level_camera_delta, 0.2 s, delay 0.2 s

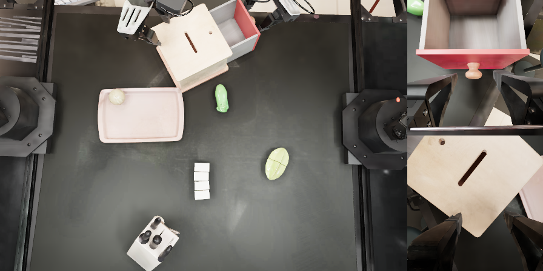R -91 630 327, 36 92 -15, -35 -2 -94, 53. L 134 711 401, -51 82 -26, -46 0 89, 52. Camera 766, 1 99 14, 100 -1 0

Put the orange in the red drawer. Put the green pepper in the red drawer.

R435499434522570511500 L523445502502493496501
